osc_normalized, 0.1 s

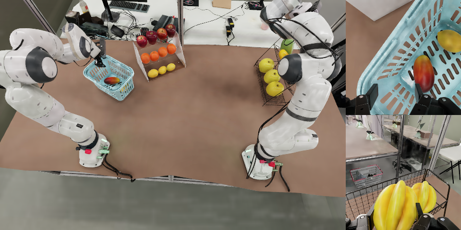R 543 -736 460, -52 -71 -47, -84 53 13, 62. L 548 546 196, 26 -13 -96, -96 -16 -23, 65. Camera -286 2 1112, 44 2 -90, 7 -100 1

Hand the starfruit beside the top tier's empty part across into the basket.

[0.000, 0.000, 0.000, -0.001, 0.005, 0.003, 0.51, 0.000, 0.002, -0.005, 0.000, 0.000, 0.000, -0.45]
